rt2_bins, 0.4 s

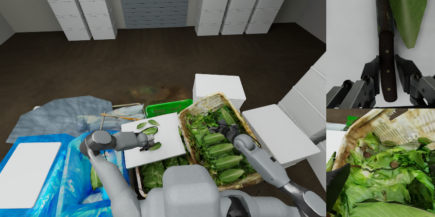R 541 -316 670, 79 23 -57, 29 -96 1, 100. L 492 206 414, 22 0 -98, -91 -36 -21, 21. Camera -46 71 1622, 62 -2 -78, -5 -100 -1

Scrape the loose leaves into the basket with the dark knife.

0 128 128 128 128 128 128 0 79 112 125 130 126 110 255
